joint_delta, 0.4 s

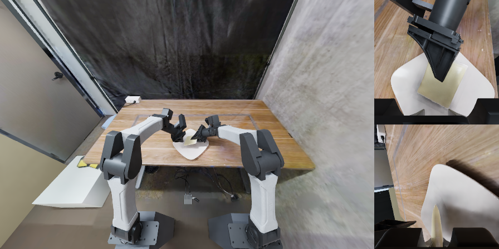R joints 14 127 87 -13 -41 48, 446 2 60, 29 75 -60, -18 -57 -80, 9. L joints -12 122 96 -42 40 60, 444 72 75, 15 -69 -71, -98 -18 -3, 40. Camera 30 15 650, 69 3 -72, 2 -100 -2

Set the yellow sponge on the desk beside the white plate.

R497496500485500496501 L504482492483493501501
